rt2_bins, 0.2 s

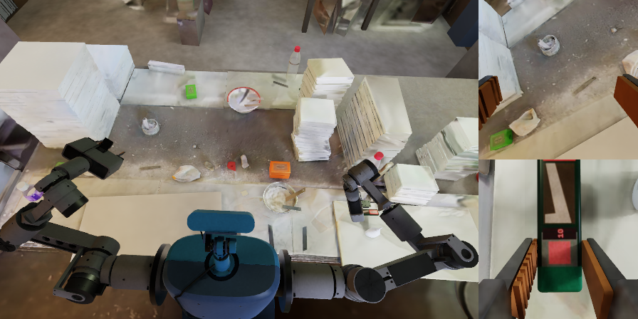R 303 -535 68, 1 -44 -90, -100 0 -1, 26. L 370 403 371, 77 0 -64, -35 -84 -41, 68. Camera -103 -46 1084, 53 2 -85, 4 -100 1

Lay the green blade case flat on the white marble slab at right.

0 127 128 123 128 128 128 255 128 128 128 128 128 128 0
